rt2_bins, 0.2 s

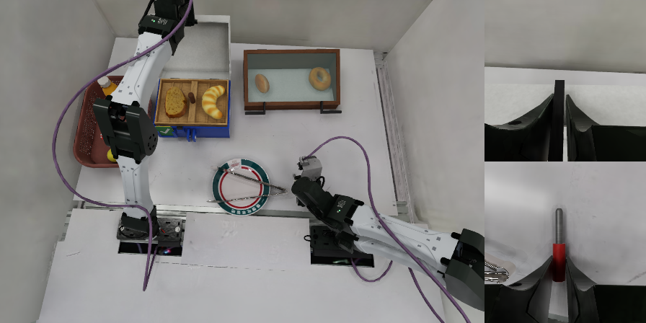R 155 -177 21, 63 16 -76, 24 -97 0, 14. L 637 217 280, 94 3 -35, 3 -100 0, 10. Camera -26 25 839, 31 0 -95, 5 -100 2

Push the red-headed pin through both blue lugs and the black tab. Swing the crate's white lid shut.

0 128 127 128 128 128 128 234 120 128 128 128 133 129 245
